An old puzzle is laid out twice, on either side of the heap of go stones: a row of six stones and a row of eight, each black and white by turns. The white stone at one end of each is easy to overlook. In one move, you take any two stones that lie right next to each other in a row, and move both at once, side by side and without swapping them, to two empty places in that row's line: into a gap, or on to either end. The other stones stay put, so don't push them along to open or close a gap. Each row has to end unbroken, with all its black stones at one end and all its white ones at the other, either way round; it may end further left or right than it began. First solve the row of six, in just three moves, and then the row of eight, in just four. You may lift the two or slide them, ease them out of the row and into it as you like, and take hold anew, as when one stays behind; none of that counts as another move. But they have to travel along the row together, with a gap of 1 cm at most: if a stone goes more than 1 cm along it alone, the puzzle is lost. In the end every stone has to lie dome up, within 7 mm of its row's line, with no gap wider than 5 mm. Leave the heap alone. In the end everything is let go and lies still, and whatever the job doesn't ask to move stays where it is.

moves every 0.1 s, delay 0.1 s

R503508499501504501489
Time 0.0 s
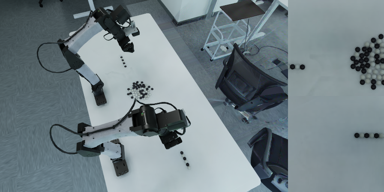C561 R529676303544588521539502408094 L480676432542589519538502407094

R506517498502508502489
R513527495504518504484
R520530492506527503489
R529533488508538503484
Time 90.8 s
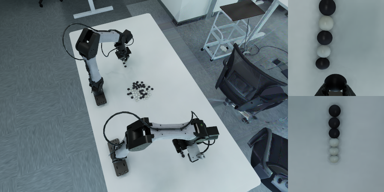C561 R554725300501600498407500463093 L465739457507599511589489544015

L503521484497508502500
L499523490496506503500
L496525492495504504500
L497523494496503503500
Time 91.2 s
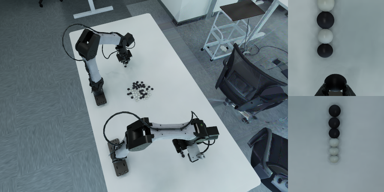C561 R554725300501600498407500463093 L466741453506599508592491539015

L497519495497503502500
L498515496498503501500
L498514496498503501500
L498514496498503501500
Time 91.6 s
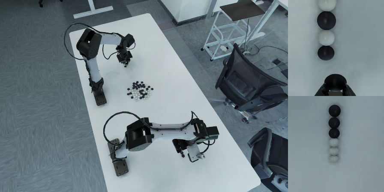C561 R554725300501600498407500463093 L466743453505600507592492539015

L498514496498503501500
L498512496498503501500
L499507498
L500502500
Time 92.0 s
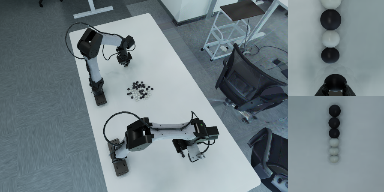C561 R554725300501600498407500463093 L465746452504600506593494537015

L501500500
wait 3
L499504498498499501500
L499507496497499502500
L498510495496499503500
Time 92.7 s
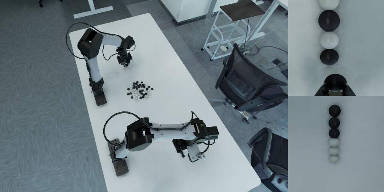C561 R554725300501600498407500463093 L465747452504600505593494536015

L499509495496499502500
L499507496497499502500
L500505496
L500504497498500501500
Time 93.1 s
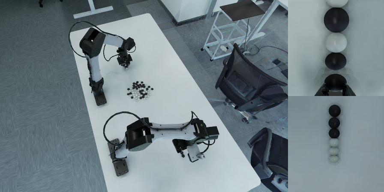C561 R554725300501600498407500463093 L464750451501600502593498536015

L500503497
L500502497
L501501498
L501500498
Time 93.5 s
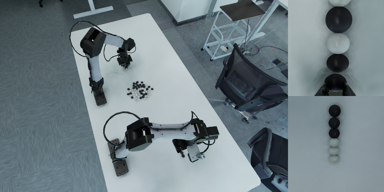C561 R554725300501600498407500463093 L464751451500600501593499536015

L501500498
L501500498
L501500498
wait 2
L499501498
L499502498499499501500
L499502498
L499502499
hold
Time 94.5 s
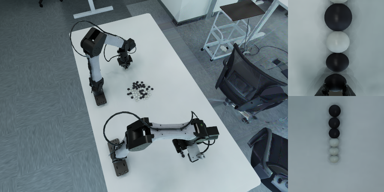C561 R554725300501600498407500463093 L464751450500600500593500536015

hold
hold
L499500500500499500516
L499500500500499500516
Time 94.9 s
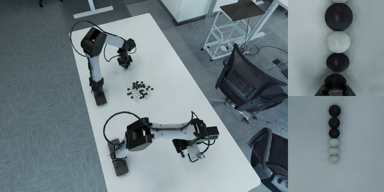C561 R554725300501600498407500463093 L464751450500600500593500536017

L499500500500499500509
hold
L501492502502500498500
L504484505505500496500
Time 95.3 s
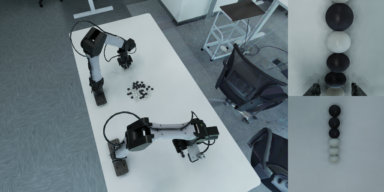C561 R554725300501600498407500463093 L464751450500600500593500536029

L506474508508498494500
L508464511511497491500
L505463518511494491500
L500466524509491492500
L494477531506489495500
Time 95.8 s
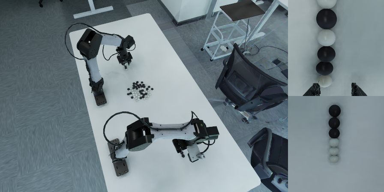C561 R554725300501600498407500463093 L466744453506600508592491539029

L491480539504487496500
L491486540503487498500
L490494536500488500500
L490505524496490502500
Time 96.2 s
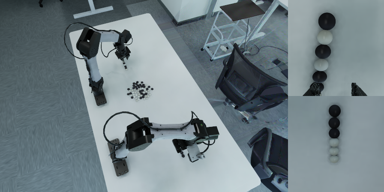C561 R554725300501600498407500463093 L463741463507599512585487550029

L490510517495492503500
L494510510495495503500
L496509505496498502500
L499502505
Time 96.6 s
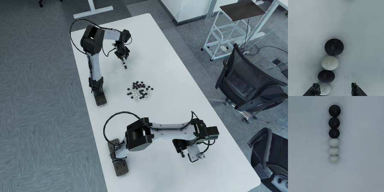C561 R554725300501600498407500463093 L460746466503600506582494557029

L499496506
L499494507
L499494507
L499494507
L500494507
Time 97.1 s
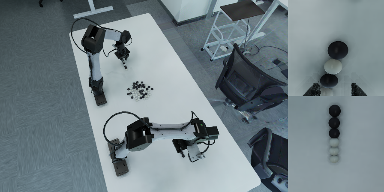C561 R554725300501600498407500463093 L460748466502600505582496557029

L500494506
L500496503
hold
hold
